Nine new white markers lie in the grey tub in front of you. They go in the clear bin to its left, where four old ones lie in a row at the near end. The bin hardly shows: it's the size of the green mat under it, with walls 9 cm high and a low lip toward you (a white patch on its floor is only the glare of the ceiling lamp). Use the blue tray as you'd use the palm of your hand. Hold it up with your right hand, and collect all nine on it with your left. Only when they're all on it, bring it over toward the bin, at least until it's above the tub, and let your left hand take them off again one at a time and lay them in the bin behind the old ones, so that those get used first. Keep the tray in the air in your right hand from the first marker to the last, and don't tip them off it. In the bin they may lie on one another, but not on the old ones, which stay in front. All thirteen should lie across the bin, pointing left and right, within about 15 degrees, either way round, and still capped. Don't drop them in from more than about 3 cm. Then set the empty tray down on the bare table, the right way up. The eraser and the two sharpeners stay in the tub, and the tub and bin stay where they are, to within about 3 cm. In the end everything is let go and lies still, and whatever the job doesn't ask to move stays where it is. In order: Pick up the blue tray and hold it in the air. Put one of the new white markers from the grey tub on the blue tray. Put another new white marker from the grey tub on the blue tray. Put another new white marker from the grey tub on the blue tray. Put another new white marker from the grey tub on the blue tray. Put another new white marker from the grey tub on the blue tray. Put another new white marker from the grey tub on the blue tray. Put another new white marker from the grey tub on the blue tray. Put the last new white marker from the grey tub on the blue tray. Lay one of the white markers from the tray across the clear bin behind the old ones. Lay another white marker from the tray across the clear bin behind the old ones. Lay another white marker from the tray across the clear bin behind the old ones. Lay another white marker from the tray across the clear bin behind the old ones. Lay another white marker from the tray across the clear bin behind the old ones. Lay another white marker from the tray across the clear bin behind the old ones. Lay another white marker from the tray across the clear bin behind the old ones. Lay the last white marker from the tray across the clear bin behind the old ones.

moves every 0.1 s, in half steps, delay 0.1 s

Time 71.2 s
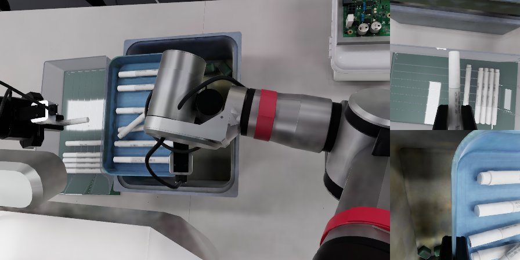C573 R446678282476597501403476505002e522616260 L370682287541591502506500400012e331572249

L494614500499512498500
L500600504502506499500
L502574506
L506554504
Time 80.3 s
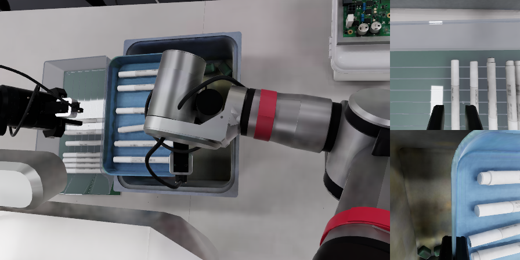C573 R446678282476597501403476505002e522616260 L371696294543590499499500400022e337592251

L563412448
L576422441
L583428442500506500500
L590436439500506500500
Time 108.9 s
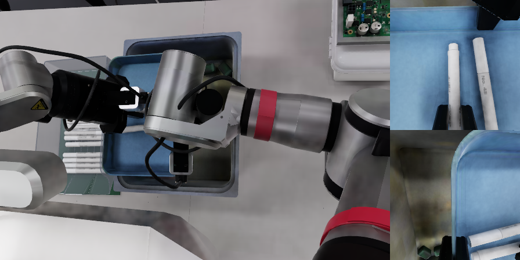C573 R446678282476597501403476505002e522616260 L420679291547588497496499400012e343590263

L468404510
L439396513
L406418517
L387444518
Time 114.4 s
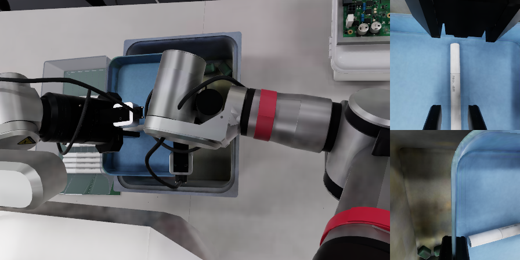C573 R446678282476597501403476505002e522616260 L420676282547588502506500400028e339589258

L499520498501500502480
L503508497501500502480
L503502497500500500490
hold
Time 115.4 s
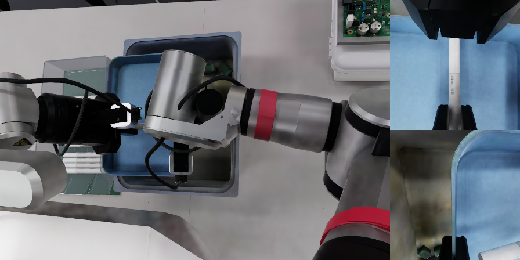C573 R446678282476597501403476505002e522616260 L418671282547588502505499400012e337584257

L407424549503502503500
L396440553506502504500
L384470560507500506500
L381494559504502505500
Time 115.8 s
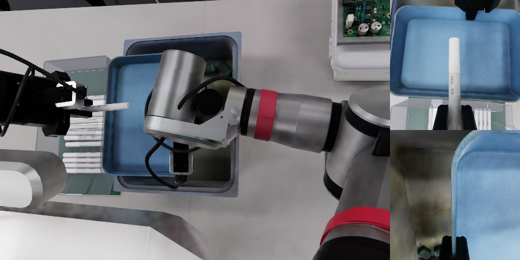C573 R446678282476597501403476505002e522616260 L402657289546589502503501400012e332565254

L387532552502500506500
L397558548504500505500
L419586535501502504500
L435602532501500504500
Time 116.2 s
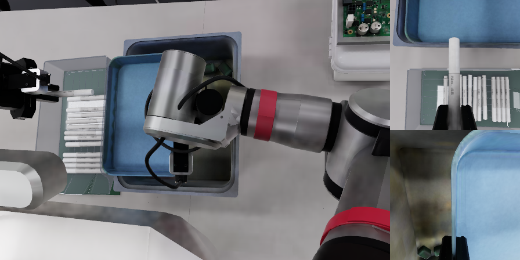C573 R446678282476597501403476505002e522616260 L378662300543590504500504400012e331564252

L456612519503500501500
L468616512503500501500
L483606506500500500507
L493594505
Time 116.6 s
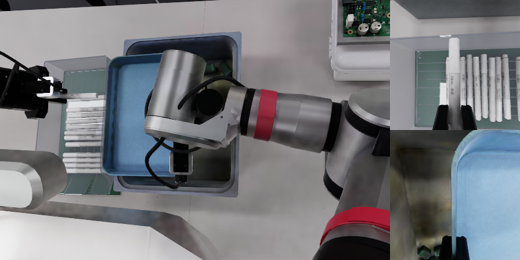C573 R446678282476597501403476505002e522616260 L367688305541591505498507400012e336586255

L498576505500500500509
L502564506
L503548507
L504534505
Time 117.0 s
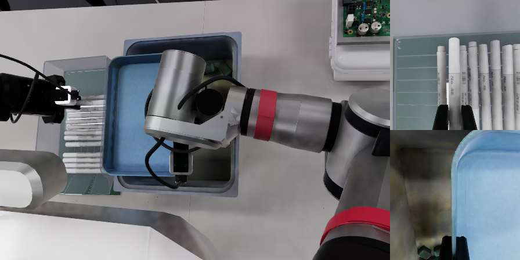C573 R446678282476597501403476505002e522616260 L365704305540591504497506400012e344600257

L503514507
L502502506
L502498506
L502498506
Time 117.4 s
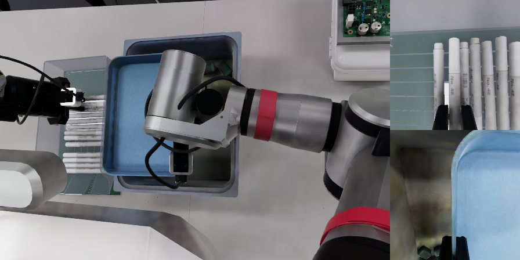C573 R446678282476597501403476505002e522616260 L365707305541591505498506400012e347603257

L502498506
L502498506
L501498504
hold
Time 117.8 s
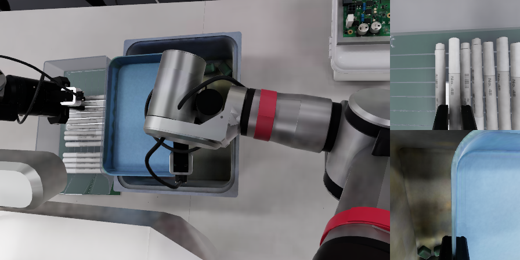C573 R446678282476597501403476505002e522616260 L366707306541591505498506400012e348603258

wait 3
L500498500500500500514
L500498500500500500508
R521496494e525474516 L500470500
R543490490e550464517 L500440500
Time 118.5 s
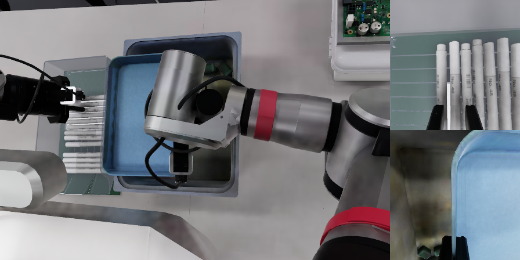C573 R447677281476597501403476505002e523615260 L366706306541591505498507400022e346601257

R578482485 L489408489
R593474475 L488388479
R612472468 L474384465499502503510
R619470465500504500499e613428461 L467386453498502501510
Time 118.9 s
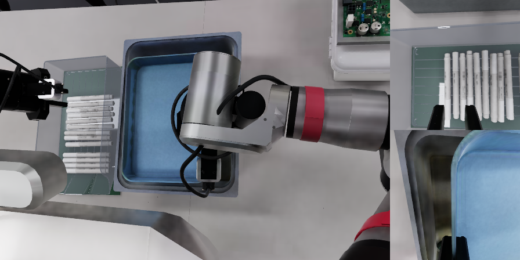C573 R463673277476597501403476504002e539606258 L365685304541591505498506400023e335585253

R627476462499506498499e611416449 L458404441493500503535
R628482459499504498499 L457420439490500502530
R627494457499506498499 L464444445492500501528
R628502459499506498499 L467460453494500502514
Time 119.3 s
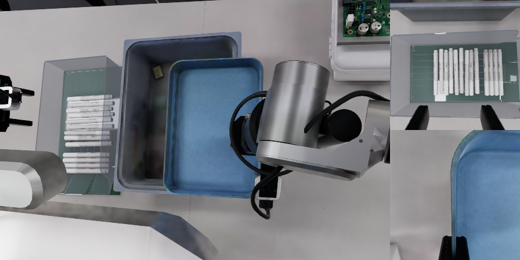C573 R489668269476597502403476507002e561590246 L357666294541591501498502400060e329564247

R625522458497506499499 L481482473496500501506
R624538461497508499499 L492496490
R611568459497508497499 L500502496
R597590463499506496499 L500502496
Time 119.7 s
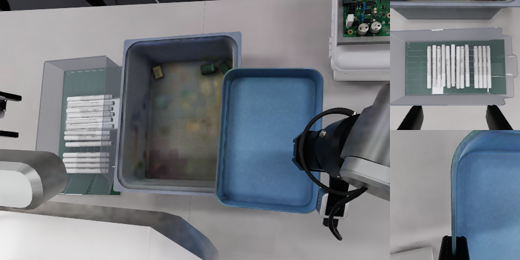C573 R514674262475597503404475511002e571576232 L354662289541591500498500400070e329557246

R570610471 L499502496
R548620479
R524610484e479584489
R513598489e475578490
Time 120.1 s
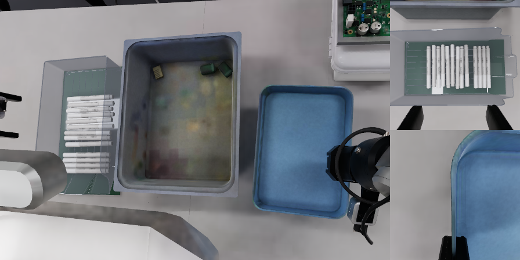C573 R527696258477597504404476512002e570584228 L354662289541591499498500400070e329557246

R505572496
R503550497
R503526497
R501508497
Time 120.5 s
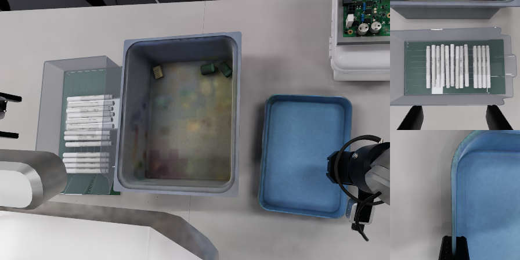C573 R527710257477597503404476513002e566595228 L354662289541591499498500400070e329557245

R504500499
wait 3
R502500499498500501521
R502500499498500501521
R504502500499502498514
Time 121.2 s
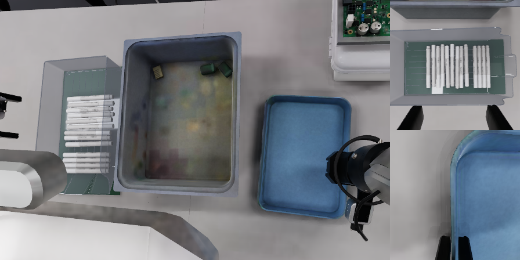C573 R527710257476597503404476513014e565596228 L354662289541591499498500400070e329557245

hold
hold
hold
hold
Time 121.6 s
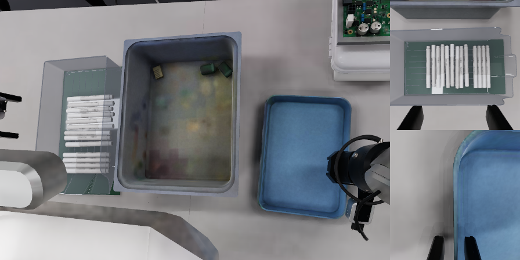C573 R528710257477597503404477513021e566595228 L354662289541591499498500400070e329557245

R506468498
R514438497
R527404498502498499518
R528380496500500500518
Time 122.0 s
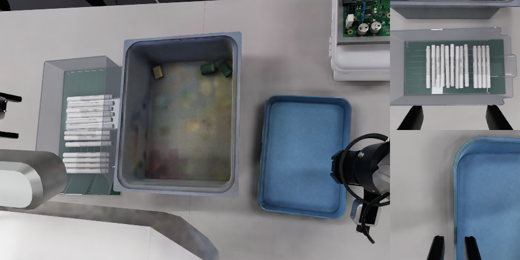C573 R530701257477597503404476513025e569587227 L354662289541591499498500400070e329557245

R527396498500500500520
R519420499500500500512
R508456503502500499506
R502486506
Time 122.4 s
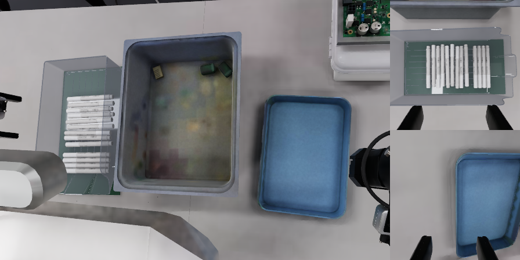C573 R535682255477597502404477514049e573569225 L354662289541591499498500400070e329557245

hold
hold
hold
hold
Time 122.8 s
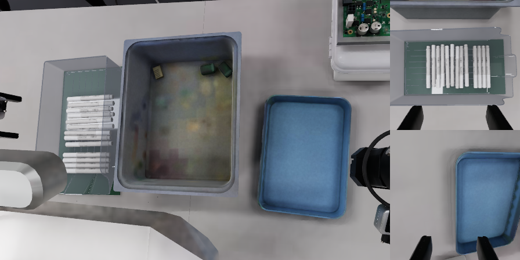C573 R535681256477597502404477514049e573568225 L354662289540591499498500400070e329557245

hold
hold
hold
hold
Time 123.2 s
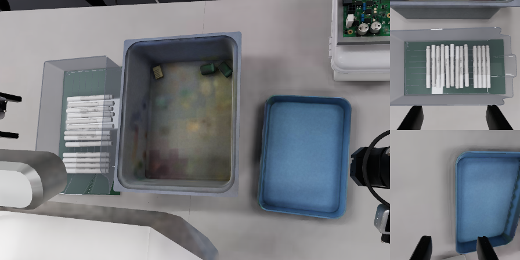C573 R535681256477597503404477513049e573568225 L354662289540591499498500400070e329557245

hold
hold
hold
hold
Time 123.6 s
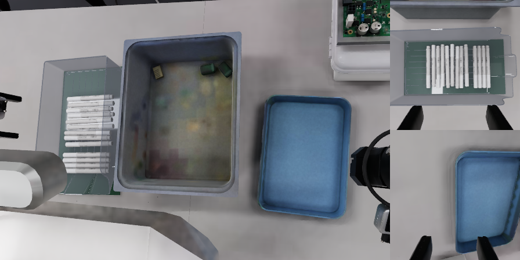C573 R535681256477597503404477513049e573568225 L354662289540591499498500400070e329557245

hold
hold
hold
hold
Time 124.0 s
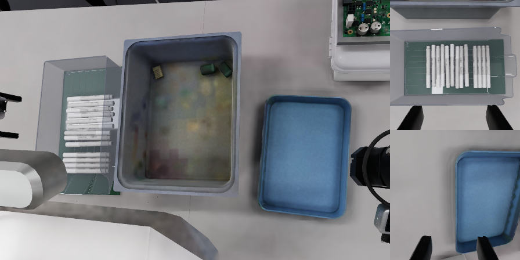C573 R535681256477597503404477513049e573568225 L354662289540591499498500400070e329557245

done
